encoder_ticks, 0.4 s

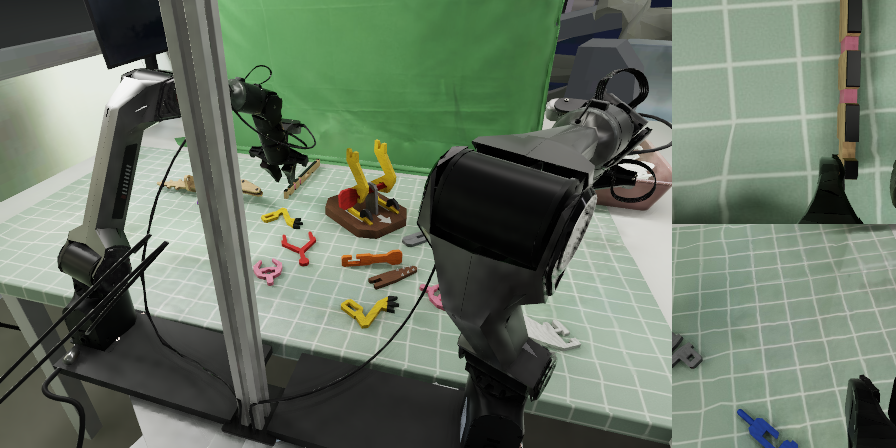R joints -27 56 -43 27 38 -36, 279 -369 227, 75 -8 -66, -10 -100 0, 15. L joints -14 120 -94 7 46 -16, 494 196 61, 39 -1 -92, -6 -100 -2, 30. Camera -390 -207 531, 81 25 -54, 29 -96 0
1742,2681,1557,2357,2479,1639,15,1894,3417,977,2124,2570,1865,30

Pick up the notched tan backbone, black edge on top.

1742,2681,1557,2357,2479,1639,15,1898,3432,973,2114,2560,1874,32
